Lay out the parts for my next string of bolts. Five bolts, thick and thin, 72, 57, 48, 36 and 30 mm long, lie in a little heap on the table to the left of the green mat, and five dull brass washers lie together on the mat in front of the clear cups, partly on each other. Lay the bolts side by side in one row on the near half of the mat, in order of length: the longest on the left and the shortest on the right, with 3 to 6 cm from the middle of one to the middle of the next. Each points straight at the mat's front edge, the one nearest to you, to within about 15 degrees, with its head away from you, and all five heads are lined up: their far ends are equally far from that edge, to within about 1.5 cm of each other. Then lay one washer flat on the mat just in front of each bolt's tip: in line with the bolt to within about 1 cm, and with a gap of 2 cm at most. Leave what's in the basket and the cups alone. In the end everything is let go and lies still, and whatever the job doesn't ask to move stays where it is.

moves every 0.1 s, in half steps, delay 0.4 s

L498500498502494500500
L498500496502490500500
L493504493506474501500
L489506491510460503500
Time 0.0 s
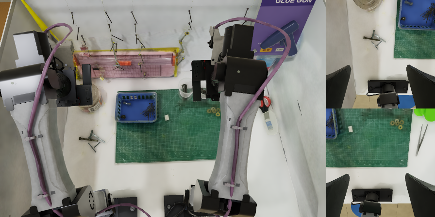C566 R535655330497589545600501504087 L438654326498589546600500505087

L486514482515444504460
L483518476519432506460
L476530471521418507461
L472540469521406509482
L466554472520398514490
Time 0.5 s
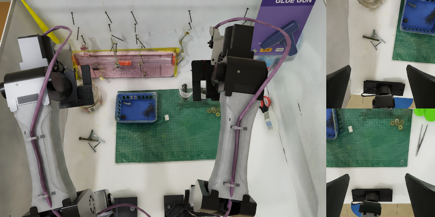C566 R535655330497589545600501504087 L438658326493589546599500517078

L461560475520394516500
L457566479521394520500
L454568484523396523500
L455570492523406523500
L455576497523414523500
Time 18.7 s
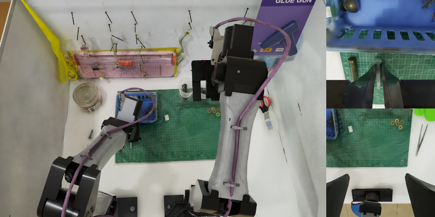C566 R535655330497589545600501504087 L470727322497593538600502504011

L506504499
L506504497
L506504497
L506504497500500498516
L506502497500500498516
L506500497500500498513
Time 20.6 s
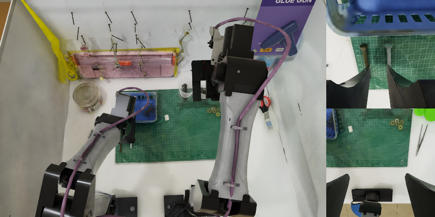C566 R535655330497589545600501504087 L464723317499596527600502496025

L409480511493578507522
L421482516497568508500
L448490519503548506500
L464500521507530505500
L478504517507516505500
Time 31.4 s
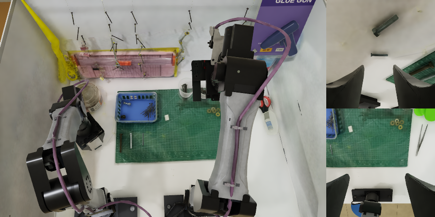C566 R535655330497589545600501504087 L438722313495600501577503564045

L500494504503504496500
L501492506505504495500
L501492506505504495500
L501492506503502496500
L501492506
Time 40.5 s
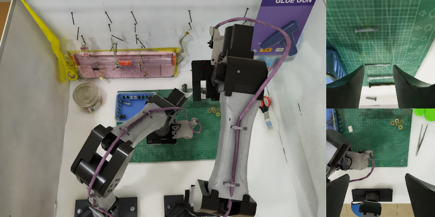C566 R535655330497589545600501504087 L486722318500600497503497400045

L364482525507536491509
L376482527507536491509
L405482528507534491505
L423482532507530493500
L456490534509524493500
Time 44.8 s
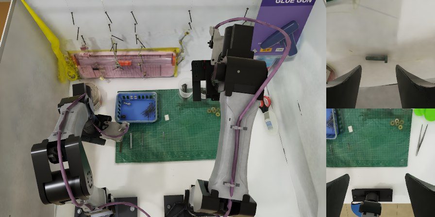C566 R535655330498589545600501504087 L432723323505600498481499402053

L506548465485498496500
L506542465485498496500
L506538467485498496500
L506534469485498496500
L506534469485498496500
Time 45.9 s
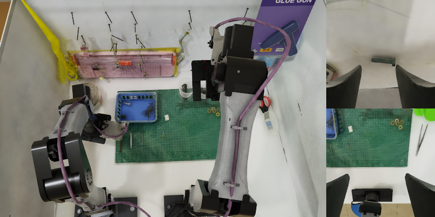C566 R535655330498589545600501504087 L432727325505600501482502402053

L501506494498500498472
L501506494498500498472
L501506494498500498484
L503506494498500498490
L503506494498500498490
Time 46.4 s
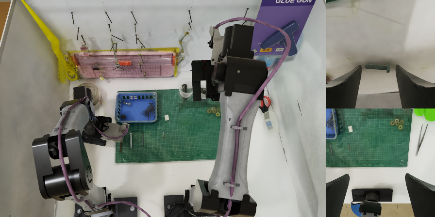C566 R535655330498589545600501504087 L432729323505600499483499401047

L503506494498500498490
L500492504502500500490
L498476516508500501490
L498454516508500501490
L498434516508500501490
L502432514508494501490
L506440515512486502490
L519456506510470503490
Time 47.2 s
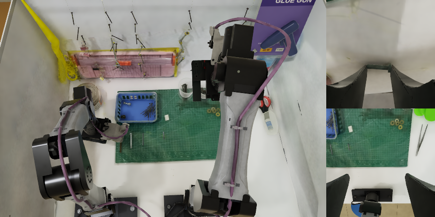C566 R535655330498589545600501504087 L432729323505600498483499401036

L530464496506456501490
L546468494506436501490
L554472493508420501490
L564476494508400501490
L569478491508386501490
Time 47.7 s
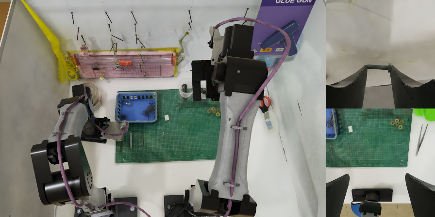C566 R535655330498589545600501504087 L433723320506600495492496400036

L578482492508370501490
L582482496508358501490
L585482502508348503490
L585482506506340503490
L584482514507334505490
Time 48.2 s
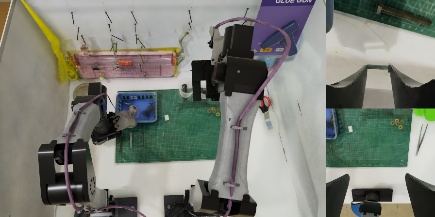C566 R535655330498589545600501504087 L444722317505600497543495410036

L585482522509332507490
L586482530509332507490
L587482532511334507490
L581482536509340507490
L579482539509344507490
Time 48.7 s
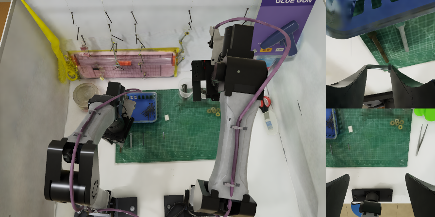C566 R535655330498589545600501504087 L460722313503600498598497479036

L574484541509356509490
L568484542509366509490
L560484543509380507490
L554482544511394507490
L543488541511414507490
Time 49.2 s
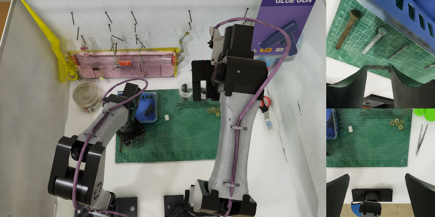C566 R535655330498589545600501504087 L477722314499600498573502568036

L535496538511430505490
L522506532509450505490
L516514528509468505490
L511520523508482503490
L506524515509492505490
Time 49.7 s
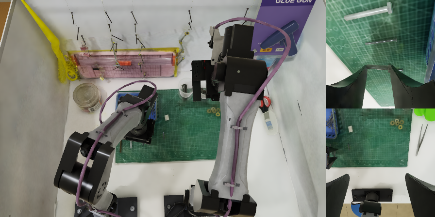C566 R535655330498589545600501504087 L487722317496600495516505599036

L500522504505498505490
L498518500503500506490
L498508502503502506490
L498504502503502506490
L498504502503502506490
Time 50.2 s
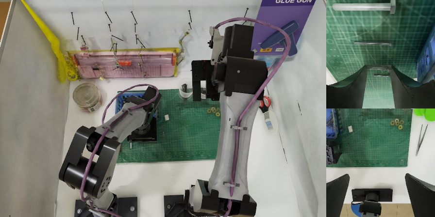C566 R535655330498589545600501504087 L490727321497600497497503600036

L498504502503502506490
L498504502503502506490
L498504502503502506490
L498504502503502506490
L498504502503502506490
L498502502503502506517
L498502502503502506517
L498502502503502506513
L497500504503502506500
L500490514508500503500
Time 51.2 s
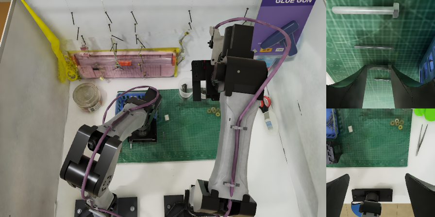C566 R535655330498589545600501504087 L490728320497600497497503600037

L505480524512500501500
R502506502 L505454524512500501500
R504512503 L505428524512502501500
R509526509498498500460 L491390523511512505500
R515536510496496500460 L475364525515522506500
R522548515496494499461 L443348527517548510500
R525558519496490500482 L410344525516568514500
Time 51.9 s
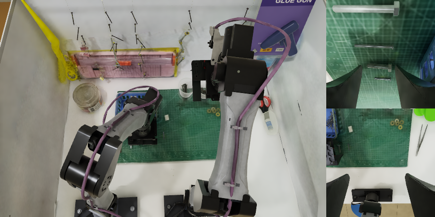C566 R535655330498589545600501504087 L490727320496600496497504600051

R525572521494488501490 L379348529521594520500
R527580523494486501500 L361354529525614523500
R529590527492484501500 L341368522530632529500
R532598528490484503500 L329378515532642532500
R532608530488484503500 L330404507532644532500
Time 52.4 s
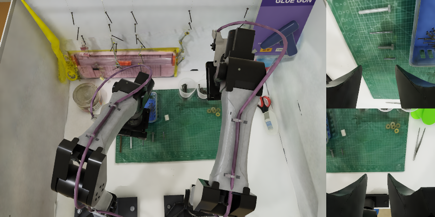C566 R539664335499590544600499504031 L480705320489599494515507599051

R530610529488482503500 L332420507534644532500
R527610527490482503500 L351442498532636528500
R527610525490484503500 L372464490527630523500
R525608519490486503500 L414478486518610518500
R520608516490486503500 L453484494516588512500
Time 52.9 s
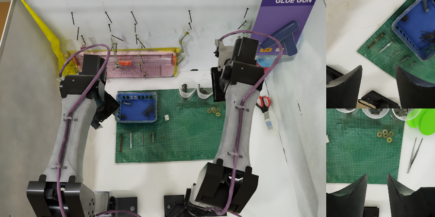C566 R547681342497591542599498510031 L450686325484596522573497568051

R515600510493488505500 L488482501513562508500
R511594507493488505500 L500482504513538504500
R506586499493490505500 L506482503510524503500
R500580496495492505500 L504482501510514503500
R497568492495494505500 L502482500508508503500
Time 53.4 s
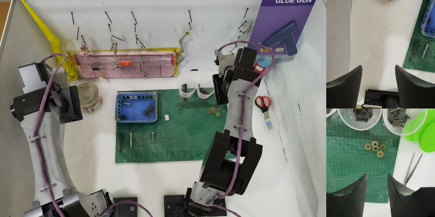C566 R553702348496592538599498517031 L428682324495591540599498517051

R495558489495496505500 L502482500508506503500
R495544491497496506500 L502484500508504501500
R495536491497496506500 L500486500506502501500
R495526493497496506500 L500492500
R495522491497498504500
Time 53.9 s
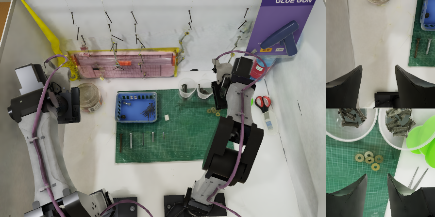C566 R555716349495593536598498520031 L428682324499590543600499505051

R495518493497498504500
R493516493497498504500
R495516493497498504500
R495516493497498504500
R495514493
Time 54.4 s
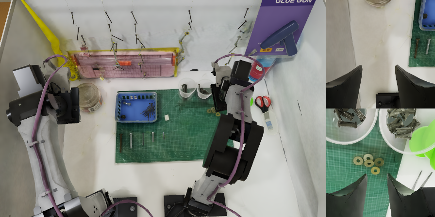C566 R555720349494593536598498520031 L428680324499589545600499503051

R498508496
R498504500
hold
hold
hold
hold
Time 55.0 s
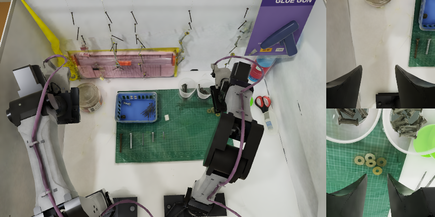C566 R554722348493594534598500521031 L428680324499589545600499503051

R500504496
R499508494
R499516490
R501520492
R501524494
R501524496
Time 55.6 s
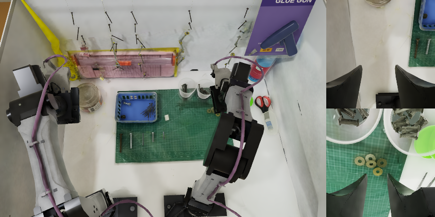C566 R554722348492594535598500521031 L428680324499589545600499503051

R500522496
R500516498
R500510498
R500510496
R497510494
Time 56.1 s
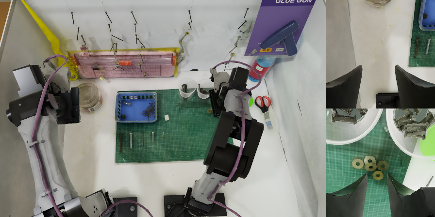C566 R554727347492593535598500521031 L428680324499589545600499503051

R497510494
R497510494
R497510494
R497510494
R499510494
R497510494498500500479
R497510494498500500479
R497510490496500502488
R497508490496500502494
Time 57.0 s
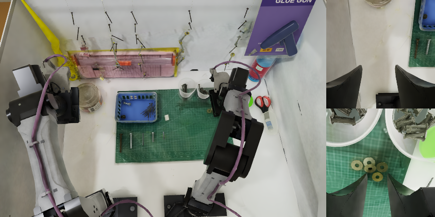C566 R554727347493593536598500521031 L428680324499589546600499503051

R497508490494500503494
R497508490494500501494
R500492502500500500504
R505476511506500497500
R503458512
R503442512504500498490
R493444505
R483444510510500497504
R455446497511500495500
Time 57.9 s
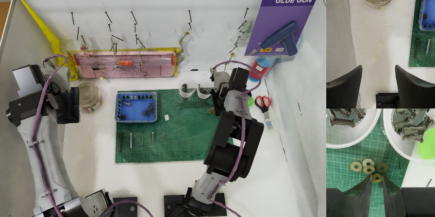C566 R555727348492593537598500521016 L428680324499589546600499503051

R427454479508502497500
R399460464508504497500
R386462460509508495500
R368462456511510495500
R357464453513514494500
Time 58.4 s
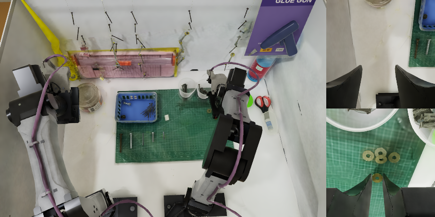C566 R549725343490594531597503523016 L428680324499589546600499503051

R347466448514518496500
R342468445514520496500
R342470445514524498500
R342472445514528500500
R350472448514530500500
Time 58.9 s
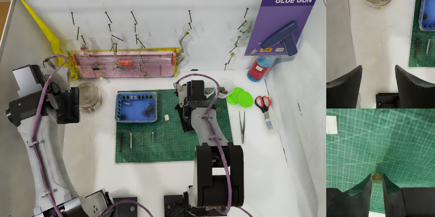C566 R520724329488595528595503531016 L428680324499589546600499503051

R353472456514530502500
R364468475517530506500
R369464486519528510500
R393466495517526510500
R407472501517522510500
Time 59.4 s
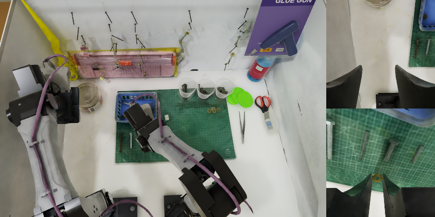C566 R486724311492596527594499534016 L428680324499589546600499503051

R437482510515520508500
R454488518515516508490
R467494524515512508504
R469496526515508510500
R474496521513506508500
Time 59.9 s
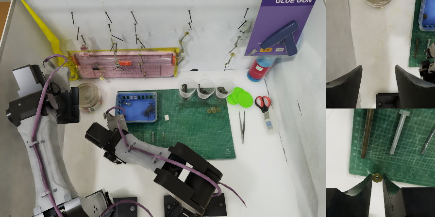C566 R466725302495596529596497527016 L428680324499589546600499503051

R484500516511506505500
R489500511510506503490
R491500511508506503490
R493500509508506501504
R493500509506506501500
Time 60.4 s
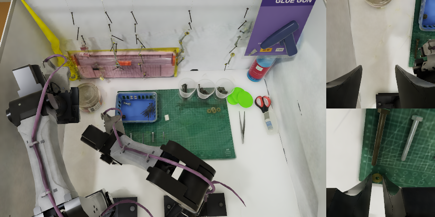C566 R463727303493595532597499524016 L428680324499589546600499503051

R493500509506506501500
R493500509508506501500
R495500509506506501500
R495500509506506501490
R493490509506506501490
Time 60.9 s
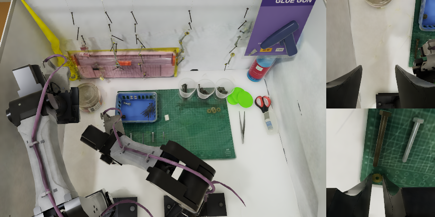C566 R462727304493594533597499524016 L428680324499589546600499503051

R493480509506506501504
R485478512508506501500
R476478515508506501500
R472478518508506503490
R470478518509506505490
R474484515509506507504
R476492515511504507500
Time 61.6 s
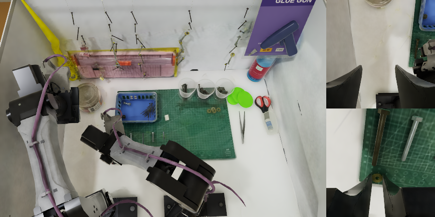C566 R463727303494595532597498524016 L428680324499589546600499503051

R478496515511504507500
R481500512509504505490
R489500507508504503504
R489500507506504501500
R491500507506506501500
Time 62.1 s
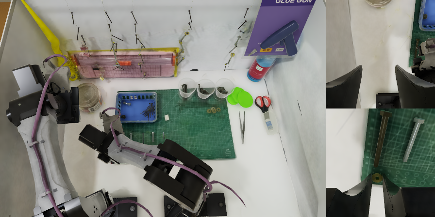C566 R461727304494595532597498523016 L428680324499589546600499503051

R491500507506504501490
R491500507506504501490
R491500507506504501504
R491500507506504501500
R491500507506504501500
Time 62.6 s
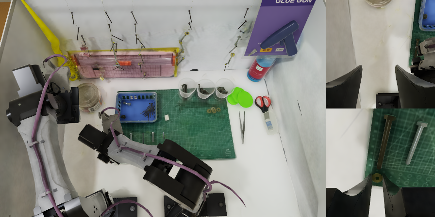C566 R461727304493594533597499523016 L428680324499589546600499503051

R491500507506504501516
R491498507506504501516
R491498505506504501512
R500500500500500500500
R500500500
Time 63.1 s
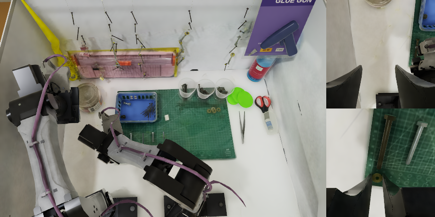C566 R461727304493594533597499523018 L428680324499589546600499503051

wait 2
R488484503503500506500
R479468509505500509500
R479446509505500509500
R479424509505500509500
R488422518507506509500
R494424531510512513500
R526436545508526513500
R551448554507538509500
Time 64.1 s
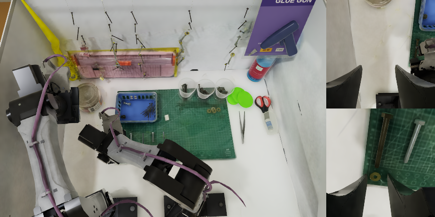C566 R462727303496595531597496524031 L428680324499589546600499503051

R577454567507552511500
R597464571505562509500
R623468580503574510500
R634470586503580510500
R644470591505586509500
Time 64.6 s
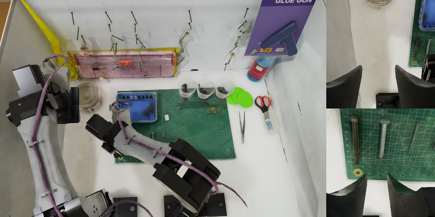C566 R471722308502596528599495511031 L428680324499589546600499503051

R651470594505588509500
R651470596505588509500
R648470605507586507500
R638472606509582507500
R634472602509578505500
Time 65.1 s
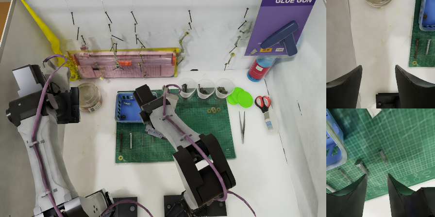C566 R501721322514597518591494458031 L428680324499589546600499503051

R618472594511570505500
R608472587512564502500
R586472574512552502500
R571472566512544501500
R544482549512530499500
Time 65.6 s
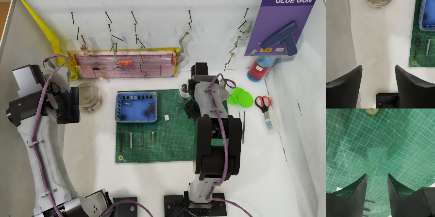C566 R533721337517599503553494415031 L428680324499589546600499503051

R527490537512520497500
R513494523511512495500
R510498519511510495500
R509494511509508495500
R509488509505506495500
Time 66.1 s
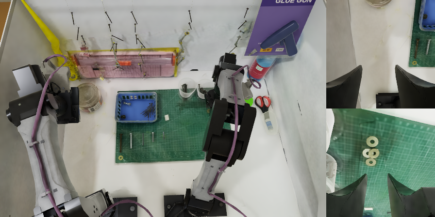C566 R547722346514599498527494404031 L428680324499589546600499503051

R510482515507506495500
R510480517509506495500
R510480517509506495500
R510480517509506495500
R510482515507504495500
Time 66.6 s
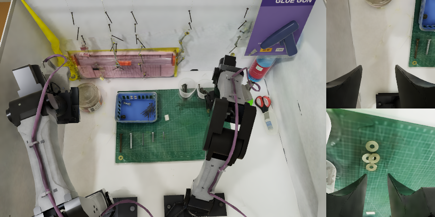C566 R547725346514599499525496403031 L428680324499589546600499503051

R510482513507504495500
R510482513507502495500
R508482513505502495500
R507482509505500495500
R505484507505500495500
R502490504
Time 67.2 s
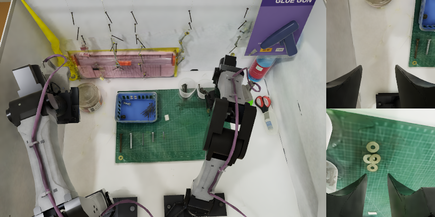C566 R548725346514599500522496403031 L428680324499589546600499503051

R500496502
hold
hold
hold
R498508500
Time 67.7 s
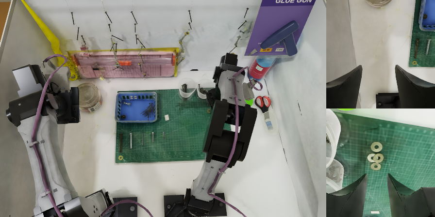C566 R549722348516599502522499402031 L428680324499589546600499503051

R496514500
R496528497
R495542491
R494548483490500503500
R493552473486500504500
R493548473486500504500
